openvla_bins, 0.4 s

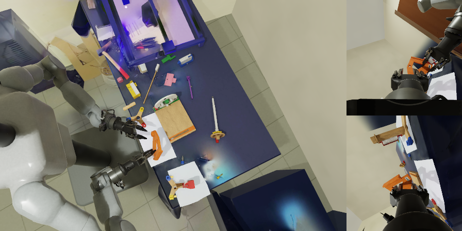R -107 187 1224, 82 -49 30, -35 -2 94, 41. L -144 97 1179, 91 28 -31, -8 85 53, 48. Camera 1344, 0 -25 -97

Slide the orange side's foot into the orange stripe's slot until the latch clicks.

123 133 124 112 141 118 0 128 138 124 142 139 141 136
